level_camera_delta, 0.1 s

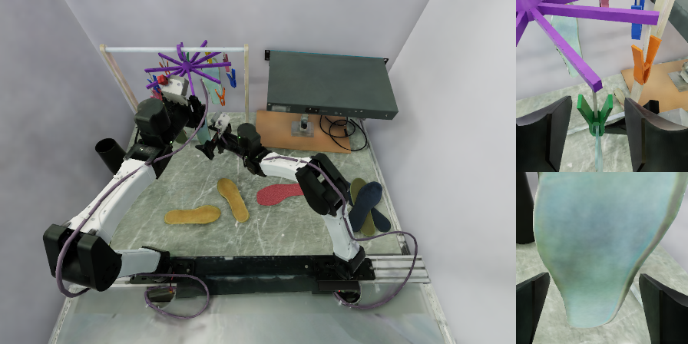R -178 653 546, -91 -4 42, 42 -14 90, 86. L -178 506 551, 32 2 95, 95 -1 -32, 50. Camera 856, 2 85 52, 100 -2 0

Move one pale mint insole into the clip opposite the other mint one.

R500497500501499501460 L500500500500500500499
